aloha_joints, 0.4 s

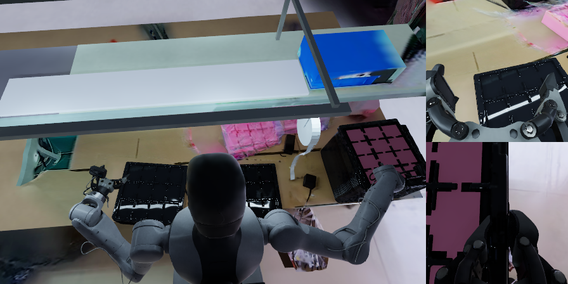R joints -126 -24 161 -77 -41 46 66, 166 -891 312, 4 -74 -67, -100 -6 1, 20. L joints 96 -73 -148 -118 15 -50 -71, 353 446 329, 89 -36 -28, -38 -93 -1, 121. Camera -102 4 1408, 47 -2 -88, -8 -100 -2
[1.674, -1.268, -2.582, -2.068, 0.256, -0.868, -1.248, 1.00, -2.197, -0.427, 2.816, -1.344, -0.716, 0.804, 1.144, 0.17]

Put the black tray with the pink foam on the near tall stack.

[1.674, -1.268, -2.582, -2.068, 0.256, -0.868, -1.248, 1.00, -2.093, -0.379, 2.735, -1.220, -0.716, 0.805, 1.103, 0.00]
